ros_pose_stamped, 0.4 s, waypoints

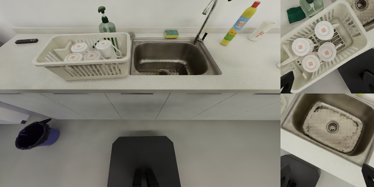R 561 -258 347, 49 24 -84, 43 -90 0, 99. L 611 260 386, 32 -19 -93, -50 -87 0, 100. Base. Camera 220 24 413, 51 -1 -86, -2 -100 0
right_pose: {position: {x: 0.5613, y: -0.2582, z: 0.3471}, orientation: {x: -0.935, y: -0.212, z: -0.278, w: 0.063}}
right_gripper: {position: 0.0992}
left_pose: {position: {x: 0.6112, y: 0.2598, z: 0.3861}, orientation: {x: 0.948, y: -0.255, z: 0.183, w: 0.051}}
left_gripper: {position: 0.0996}
base: {forward: 0.0000, left: 0.0000, turn_left: 0.000}

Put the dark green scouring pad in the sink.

right_pose: {position: {x: 0.5611, y: -0.2580, z: 0.3474}, orientation: {x: -0.935, y: -0.212, z: -0.278, w: 0.063}}
left_pose: {position: {x: 0.6111, y: 0.2597, z: 0.3862}, orientation: {x: 0.948, y: -0.254, z: 0.183, w: 0.051}}
left_gripper: {position: 0.0994}
base: {forward: 0.0182, left: 0.0060, turn_left: 0.001}
